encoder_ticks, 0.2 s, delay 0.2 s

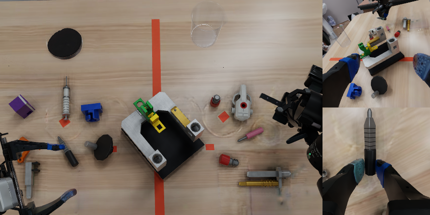R joints 35 34 -41 48 63 -29 -48, 348 -296 33, 24 -13 -96, -50 -86 -1, 15. L joints -20 -70 66 79 -9 -22 -63, 223 148 197, 27 -95 -16, -93 -21 -30, 69. Camera 129 -4 816, 30 -1 -95, -4 -100 0
2447,2439,1584,2592,2762,1723,1498,15,1826,1249,2798,2945,1942,1803,1326,69

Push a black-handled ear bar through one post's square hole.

2396,2490,1539,2713,2712,1793,1549,0,1826,1249,2798,2945,1942,1803,1326,70
